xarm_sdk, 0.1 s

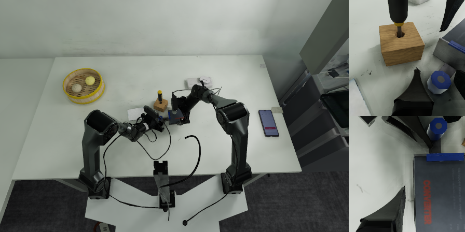R 352 -69 30, -3 41 -91, 100 8 0, 100. L 344 29 19, 65 -56 -52, -65 -76 0, 51. Camera -189 -16 972, 49 -3 -87, -3 -100 1
right.set_servo_cartesian([351.7, -69.4, 30.4, 179.9, -24.0, 94.8])
right.set_gripper_position(850)
left.set_servo_cartesian([343.7, 29.2, 19.5, 180.0, -58.7, -40.8])
left.set_gripper_position(432)

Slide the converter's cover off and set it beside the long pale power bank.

right.set_servo_cartesian([351.9, -69.4, 30.4, 179.9, -24.0, 94.8])
right.set_gripper_position(820)
left.set_servo_cartesian([343.8, 29.2, 19.6, 180.1, -58.8, -40.9])
left.set_gripper_position(394)
